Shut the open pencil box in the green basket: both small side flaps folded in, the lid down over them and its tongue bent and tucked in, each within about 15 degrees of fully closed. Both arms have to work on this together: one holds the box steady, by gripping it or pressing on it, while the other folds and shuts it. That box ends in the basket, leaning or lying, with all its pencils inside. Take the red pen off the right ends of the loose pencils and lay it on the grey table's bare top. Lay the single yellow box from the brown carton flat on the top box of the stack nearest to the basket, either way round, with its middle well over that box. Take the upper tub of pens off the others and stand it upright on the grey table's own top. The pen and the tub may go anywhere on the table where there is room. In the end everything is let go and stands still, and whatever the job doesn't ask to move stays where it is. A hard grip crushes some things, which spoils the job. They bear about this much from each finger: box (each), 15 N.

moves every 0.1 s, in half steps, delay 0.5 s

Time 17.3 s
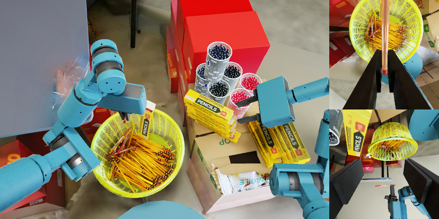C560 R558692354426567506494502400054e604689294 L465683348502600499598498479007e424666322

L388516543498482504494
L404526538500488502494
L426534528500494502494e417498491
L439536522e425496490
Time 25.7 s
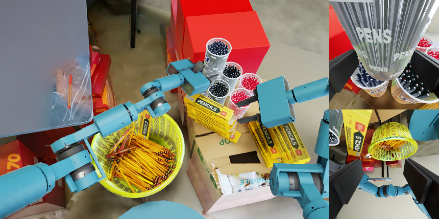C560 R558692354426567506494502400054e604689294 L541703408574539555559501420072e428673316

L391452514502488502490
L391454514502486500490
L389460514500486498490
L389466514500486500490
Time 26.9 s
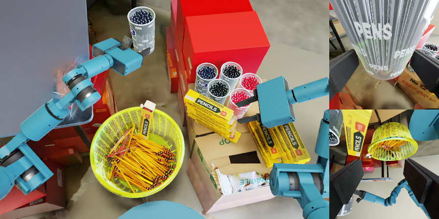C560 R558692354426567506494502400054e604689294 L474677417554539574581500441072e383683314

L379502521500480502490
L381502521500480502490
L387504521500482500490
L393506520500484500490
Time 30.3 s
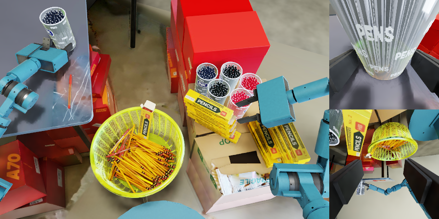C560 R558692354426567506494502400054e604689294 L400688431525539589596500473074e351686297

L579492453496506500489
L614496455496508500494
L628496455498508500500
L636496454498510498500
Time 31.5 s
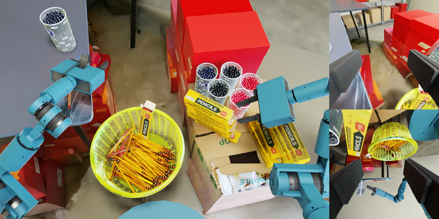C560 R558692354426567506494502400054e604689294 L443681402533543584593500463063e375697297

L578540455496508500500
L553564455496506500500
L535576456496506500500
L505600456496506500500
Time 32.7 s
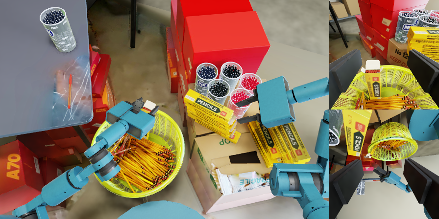C560 R558692354426567506494502400054e604689294 L483714373547547575585498448063e392711276

L512538537
L513514523
L502502508
hold
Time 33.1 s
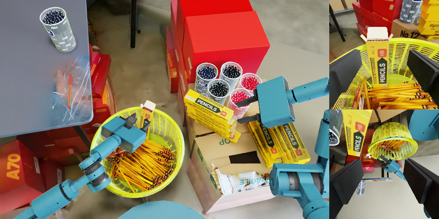C560 R558692354426567506494502400054e604689294 L475737372548549572584497446063e383713266

hold
hold
hold
L510504505502494498500
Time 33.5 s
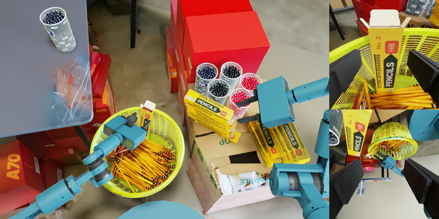C560 R558692354426567506494502400054e604689294 L475744377548550572584498446063e385713268

L519506513504488498500
L519512513500492498500
L513510513
L507508514
L507506512
L507506510500500500495
L504504506500500500495
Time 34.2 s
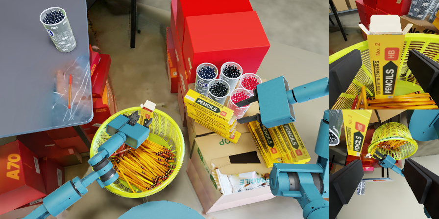C560 R558692354426567506494502400054e604689294 L477744379545548575587498450063e391714266

L502502504500500500495
L500500502500500500495
L500500500500500500495
L500500500500500500495
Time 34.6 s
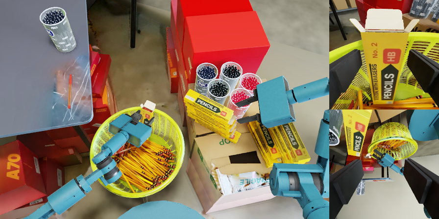C560 R558692354426567506494502400054e604689294 L479746381545548575587497450062e394713267

L500500500500500500495
L500500500500500500495
L500500500500500500495
hold
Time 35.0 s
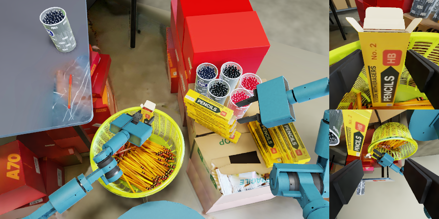C560 R558692354426567506494502400054e604689294 L479747382545548575587497450056e394713267

hold
hold
L504472508
L507444516
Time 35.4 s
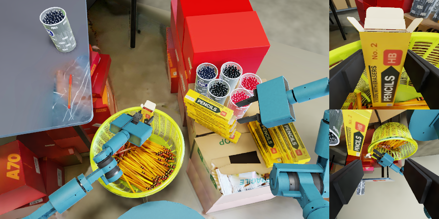C560 R558692354426567506494502400054e604689294 L479747382545548575587497450051e394713268

L511422519502502500500
L513412519502504500500
L520408499500514500500
L527410478500524502500
L533416452500540506500
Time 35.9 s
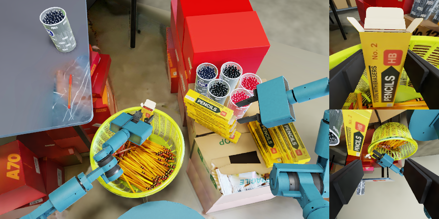C560 R558692354426567506494502400054e604689294 L479744383544549575587497451050e394712270

L538420432500550506500
R468500500500500500517 L530438434498554506500e430440574
R438500500500500500517 L529456440498556508500e444434571
R400498498500498500507 L525468448498554506500
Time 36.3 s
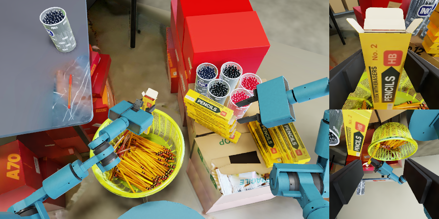C560 R558692354426567506494502400054e603689294 L483726384549549572583497445050e389708281

R374498499 L521478453498556506500
R368500498 L518488457498556508500e474408578
R370502496 L516488459500556508500e506424564
R386506497 L520486463498546504500
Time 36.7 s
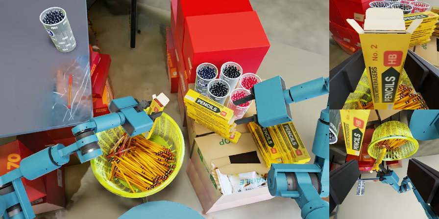C560 R554692354426567506494502400068e600690295 L491712369570553547557499418050e374696298

R402512500 L516488473498538504500
R422516501e488500497 L509494487498520502500e534506506
R436518500e506500498 L504494500e525536483
R472516502
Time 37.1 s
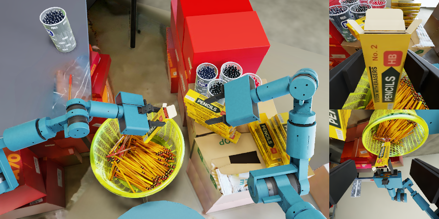C560 R529691355426567506494502400072e586690295 L496708357581557512516499401050e367677315

R492504500
R500500500
hold
hold
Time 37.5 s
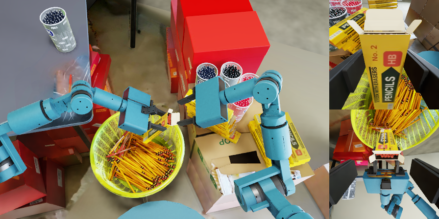C560 R508693355426567506495503400072e577690294 L497707352580559494494498400050e371671321

R494502496496500500500
R487506491492498502500
R486504495e522496507
R488504499e531496508
R500506502
hold
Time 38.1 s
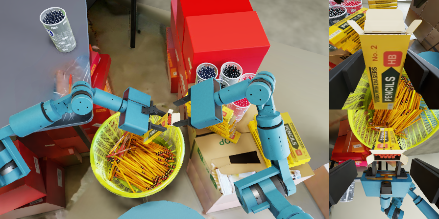C560 R506695355426567505495502400072e578690294 L498707352580559494494498400050e372674320

hold
hold
R494502500
R488502503
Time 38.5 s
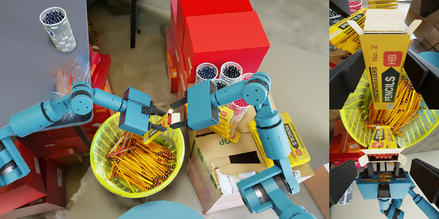C560 R503696353425566502496499400072e580689294 L498707352580559494494498400050e372674320

R488502501
R490502501e525494509
R494502500e529494508
R506504502
hold
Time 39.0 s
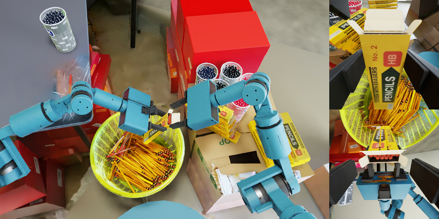C560 R503696354425566502496498400072e581689294 L498707352580559494494498400050e372674320

hold
hold
R502498500500500500488
R504494500500500500488
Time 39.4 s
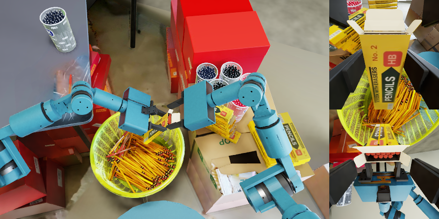C560 R500697354425566502496498400072e583689295 L498707352580559494494498400050e372674320

R502496502500500500468
R500498500500500500472e512496505
R500500500500500500484e512496505
hold
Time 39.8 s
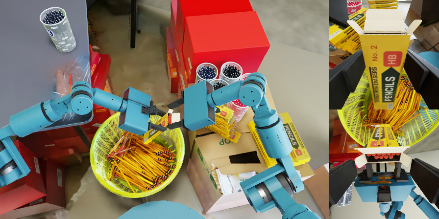C560 R501697354425566502496498400069e583688295 L498707352580559494494498400050e372674320

hold
hold
hold
hold
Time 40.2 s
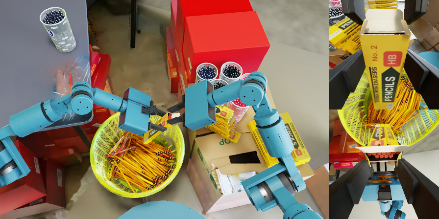C560 R501696354425566502496498400037e584688296 L498707352580559494494498400050e372674320

R498504500
R496508500
R496508498
R496508498e518496503
R496506500e524494507
R502506502
hold
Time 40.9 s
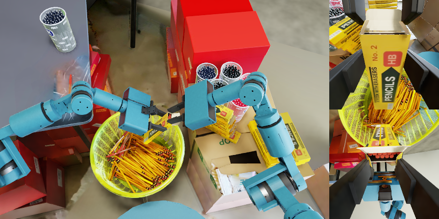C560 R501696354425566502496498400035e585688296 L498707352580559494494498400050e372674320

hold
R508490500
R516478499
R526476500500500500485
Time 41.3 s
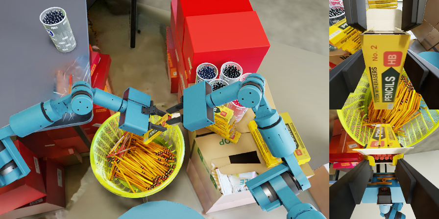C560 R500698354425566502496499400035e587688296 L498707352580559494494498400050e372674320

R532480500500500500485e533490510
R534492500500500500493e534496502
R534506500
R526516498
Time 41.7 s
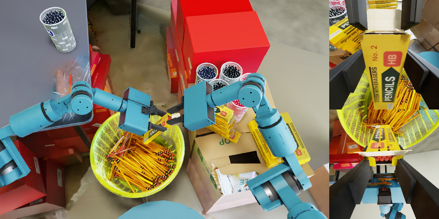C560 R501697354425567502496498400035e589687297 L498707352580559494494498400050e372674320

R522522499
R512514499
R504504500
hold
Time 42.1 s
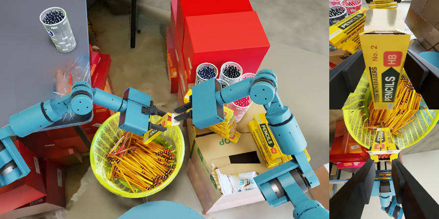C560 R507694354425567502496498400022e594686298 L498707352580559494494498400050e372674320

hold
R494508498
R490516495
R490510497
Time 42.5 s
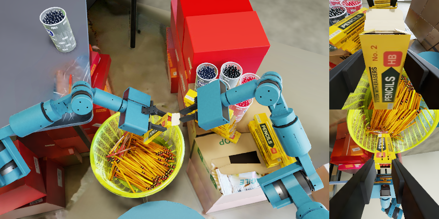C560 R511697354426567502496498400021e596687296 L498707352580559494494498400050e372674320

R488502499
R486498499
R486496499
R484496501
R484498501
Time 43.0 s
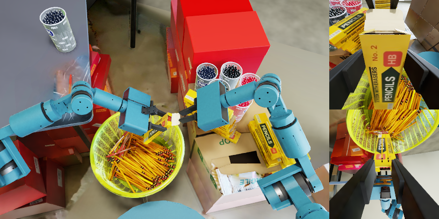C560 R511698354425567502495498400021e596688296 L498707352580559494494498400050e372674320

R490498501
R494500500
R508494500
R518486499e522492507
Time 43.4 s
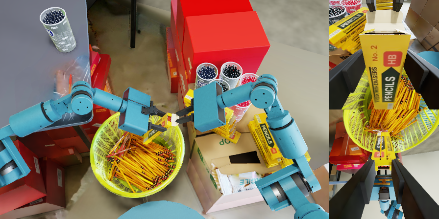C560 R508698353425566502496498400021e594688296 L497707352580559494494498400050e372674320

R530502500e530500498
R540522502
R524532501
R506538500
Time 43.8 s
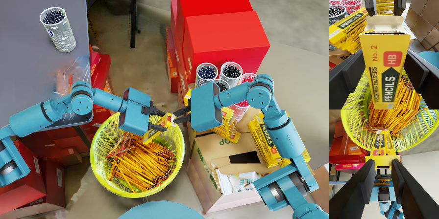C560 R506698353425566502496498400021e594688296 L497707352580559494494498400050e372674320

R490532499
R482526499
R488514499
R496504498
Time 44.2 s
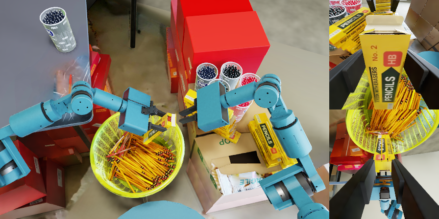C560 R511699353425567502496499400021e597688295 L497707352580559494494498400050e372674320

hold
hold
R494498498
R486498499
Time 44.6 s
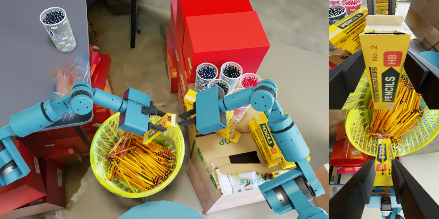C560 R510705354425566502496499400021e597690293 L497707352580559494494498400050e372674320

R490492501
R496486500
R498486500
R496486500
R494486500501500490500
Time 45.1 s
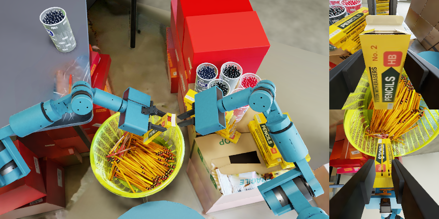C560 R509705353425566502496499400021e597690293 L497707352580559494494498400050e372674320

R494484500501500480500
R492480500500500474500
R490478503500500472500
R484482503500498474500
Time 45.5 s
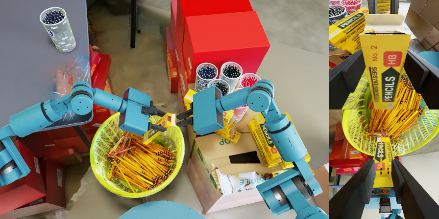C560 R508704353426567502495498400021e595689294 L497707352580559494494498400050e372674320

R482488503500498474500
R482496501501500476500
R480498501499500480500
R482502501499498488500
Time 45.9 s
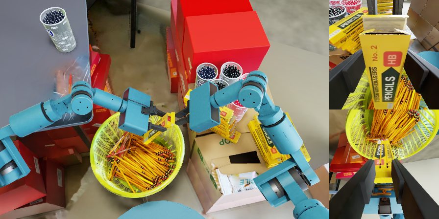C560 R507700353436577502495498400021e592683300 L497707352580559494494498400050e372674320

R484504501502498494500
R490508501
R494508498e506494504
R496506498e510494505
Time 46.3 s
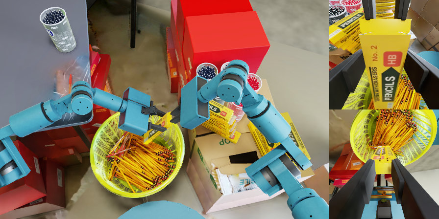C560 R504699353452588502495499400021e585675307 L497707352580560494494498400050e372674320

R500504500
R510490501500502504500
R520480501498502508500
R538482500499500520500
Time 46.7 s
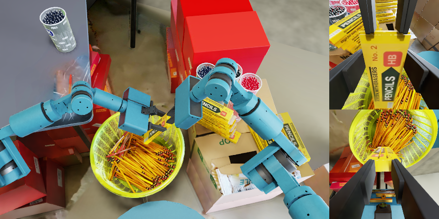C560 R501700353456590501496499400021e581672309 L497708352580560494494498400050e372674320

R552486499502500532500
R536496500499502520500
R512502499
hold
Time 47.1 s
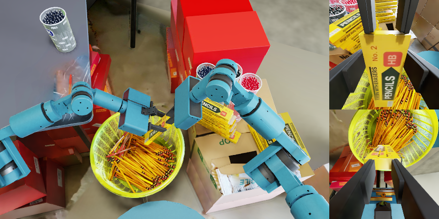C560 R501699353454589501496499400021e584672309 L497708352580560494494498400050e372674320

hold
hold
R518490501500500500540 L493502514502484500500
R536480500500500500540 L488506529502468498500
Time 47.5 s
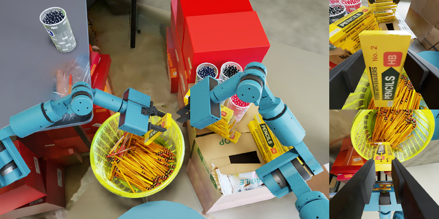C560 R509697353441581502495499400021e594678305 L497708352580560494494498400050e372674319

R546474501500500500539 L482514535502456498500e502582432
R550472501502500500523 L478514541504446498500e527606410
R550470501502500500508e518498501 L480514541502444494500
R550470501e512498501 L480518541502446494500
R544472499 L477522549502446496500
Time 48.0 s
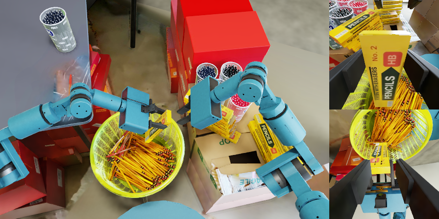C560 R511696352441581501496498400040e595678305 L497707355581559502503499400050e372677317

R542476500 L475528554502446496500e591570407
R524486501 L472540562502448494500e593558408
R506496502 L470554566502448492500
L469564556502458494500
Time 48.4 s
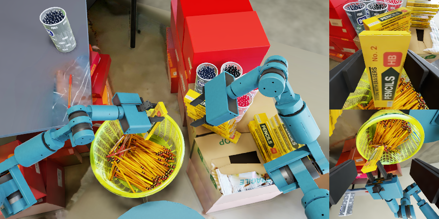C560 R521690352442581501496498400072e600676305 L493710365575557535542501409050e377694301

Re486508497 L476572537500470496500e545516453
Re484508497 L479576513498482498500e514512463
L486576493498492500500
L487576483
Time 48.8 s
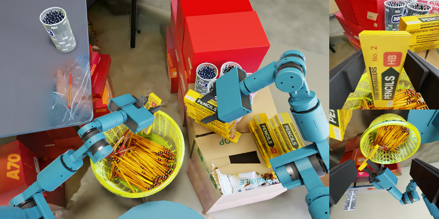C560 R528685353441581501496499400072e603675306 L487716379556553564574501433050e393707283

L489572479
L491552484e483506481
L495534490e484502495
L498524494
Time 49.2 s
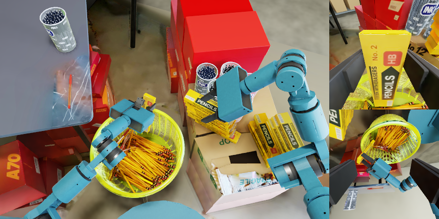C560 R528685353441581502496499400072e602675306 L482730386544551574586499449050e402711272

L498520496
Re488506497 L498512498
Re488506497
hold
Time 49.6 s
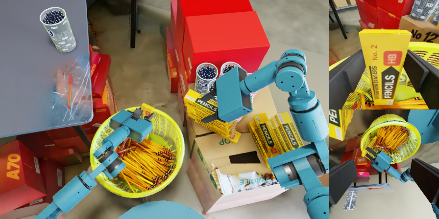C560 R528685353441581502496499400072e602675306 L479743383543552574587498451050e401713266

hold
hold
L500500500500500500515
L500500500500500500515
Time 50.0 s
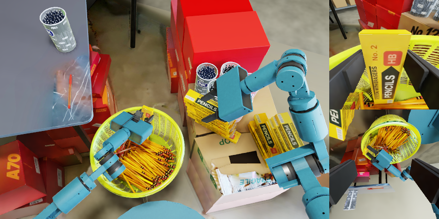C560 R528685353442581502496500400072e601676306 L480745383544551574587499450050e400713266

L500500500500500500507
hold
hold
hold
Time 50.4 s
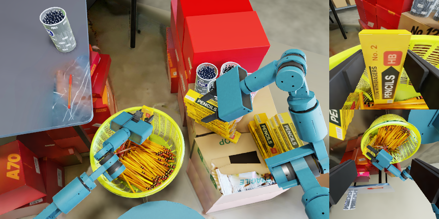C560 R528685353441581502496500400072e600676306 L480746383543551574587499450054e400713266

L491488482
L482476465
L481460457
L485446455
L492442460
L496448466
